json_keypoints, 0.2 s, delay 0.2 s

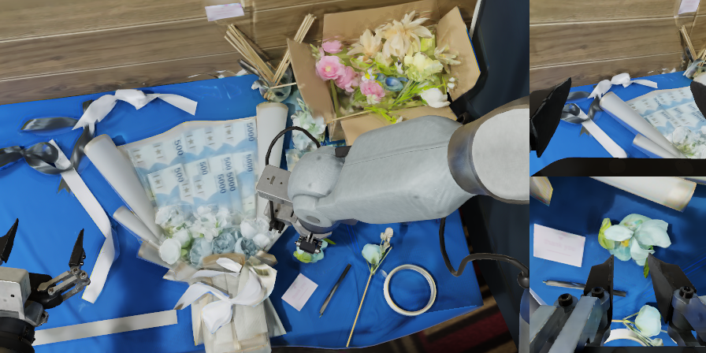R 388 -63 70, 1 -1 -100, 85 -52 1, 27. L 422 323 278, 92 -28 -26, -29 -96 0, 92. Camera 125 65 1182, 33 -6 -94, -17 -99 0
{"right": {"points": [386.9, -61.8, 190.3, 367.5, -50.9, 70.1, 407.5, -75.3, 70.6]}, "left": {"points": [311.2, 356.3, 309.6, 406.1, 269.3, 278.3, 438.2, 376.8, 278.2]}}

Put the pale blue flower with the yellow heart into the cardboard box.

{"right": {"points": [386.8, -60.9, 162.3, 367.2, -48.9, 42.3, 406.3, -73.4, 42.3]}}
